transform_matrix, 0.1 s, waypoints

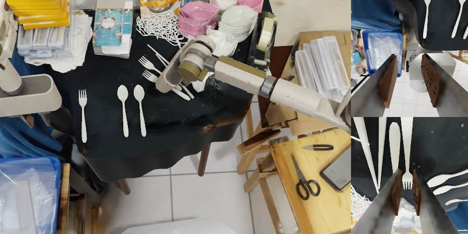R 662 -27 45, 26 31 -92, -77 64 0, 14. L 490 290 218, 0 1 -100, 0 -100 -1, 31. Camera 59 17 1119, 40 -5 -91, -13 -99 0
right matrix: -0.585 -0.768 0.260 0.662 -0.704 0.640 0.308 -0.027 -0.403 -0.003 -0.915 0.045; gripper: 0.014
left matrix: 1.000 0.003 0.001 0.490 0.003 -1.000 0.007 0.290 0.001 -0.007 -1.000 0.218; gripper: 0.031

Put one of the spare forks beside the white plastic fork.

right matrix: -0.587 -0.766 0.263 0.663 -0.702 0.643 0.307 -0.025 -0.404 -0.004 -0.915 0.042
left matrix: 1.000 0.003 0.002 0.490 0.003 -1.000 0.001 0.290 0.002 -0.001 -1.000 0.217; gripper: 0.030
